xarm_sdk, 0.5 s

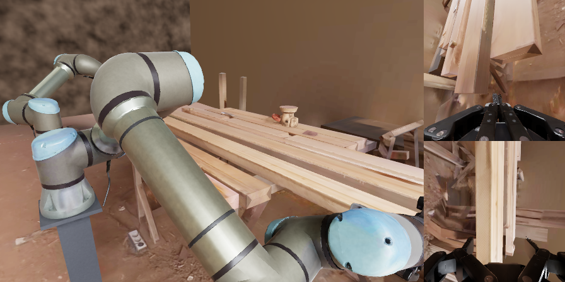R 552 -1025 121, 92 -2 -39, 40 4 92, 88. L 670 832 5, 63 -39 -67, -75 -10 -65, 1. Camera -16 -1124 463, 52 78 -34, 83 -56 0
right.set_servo_cartesian([551.7, -1025.2, 120.6, 113.3, 2.6, 89.6])
right.set_gripper_position(850)
left.set_servo_cartesian([669.8, 832.3, 4.8, -135.6, -20.8, -101.7])
left.set_gripper_position(5)

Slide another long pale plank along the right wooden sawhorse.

right.set_servo_cartesian([543.3, -1023.6, 140.1, 113.2, 2.8, 89.6])
right.set_gripper_position(848)
left.set_servo_cartesian([680.3, 857.6, 19.2, -135.5, -20.8, -101.7])
left.set_gripper_position(0)
